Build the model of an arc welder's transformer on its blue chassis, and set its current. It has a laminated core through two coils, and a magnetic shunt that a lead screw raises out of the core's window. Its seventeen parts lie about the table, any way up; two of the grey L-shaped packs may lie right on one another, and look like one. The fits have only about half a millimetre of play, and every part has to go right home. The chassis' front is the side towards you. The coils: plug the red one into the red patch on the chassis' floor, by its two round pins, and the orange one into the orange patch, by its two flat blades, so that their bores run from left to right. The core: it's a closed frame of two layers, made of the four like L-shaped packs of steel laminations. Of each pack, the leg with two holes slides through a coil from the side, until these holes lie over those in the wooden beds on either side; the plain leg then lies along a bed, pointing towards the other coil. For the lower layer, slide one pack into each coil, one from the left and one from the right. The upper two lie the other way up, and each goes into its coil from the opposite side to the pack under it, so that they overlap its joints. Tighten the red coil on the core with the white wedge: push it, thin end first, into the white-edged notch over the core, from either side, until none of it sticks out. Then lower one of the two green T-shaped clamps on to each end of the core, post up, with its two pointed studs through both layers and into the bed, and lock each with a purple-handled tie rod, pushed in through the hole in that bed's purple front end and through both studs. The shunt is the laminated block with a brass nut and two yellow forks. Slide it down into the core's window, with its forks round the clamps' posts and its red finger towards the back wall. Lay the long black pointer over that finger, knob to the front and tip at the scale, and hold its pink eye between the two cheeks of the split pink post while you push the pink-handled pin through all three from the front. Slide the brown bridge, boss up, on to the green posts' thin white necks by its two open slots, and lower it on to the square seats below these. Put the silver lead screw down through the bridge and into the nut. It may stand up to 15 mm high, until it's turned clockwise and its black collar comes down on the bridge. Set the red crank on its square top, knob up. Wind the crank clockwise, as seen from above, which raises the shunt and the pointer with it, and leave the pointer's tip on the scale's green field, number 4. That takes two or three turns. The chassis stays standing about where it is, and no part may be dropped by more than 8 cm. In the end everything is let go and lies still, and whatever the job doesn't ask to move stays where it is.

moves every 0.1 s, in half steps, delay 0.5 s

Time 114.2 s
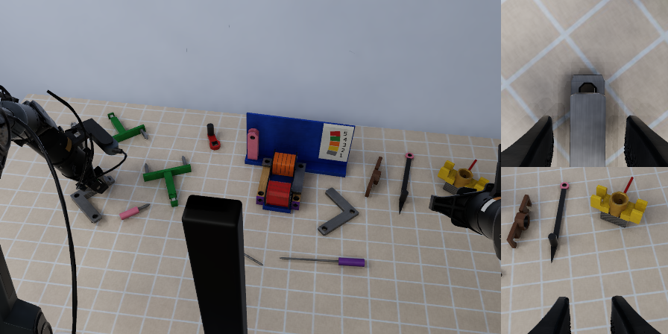C548 R585642361516569570597500477026 L423689409525594524569500427040

L500502500500500500483
L500502500500500500489
L500502500500500500489
L498500500500500500489
hold
hold
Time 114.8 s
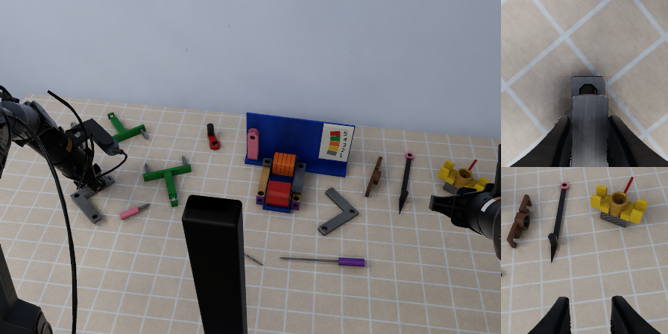C548 R585642361516569570597500477026 L423689409525594524568500427020

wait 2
L500476500
L502452500
L522422511498496500490
L542394522496490501490
L582396534492478503490
L611410538489466506490
L635432534491456507490
L642448531493450509490
L647468522497448507490
L648478518503446504490
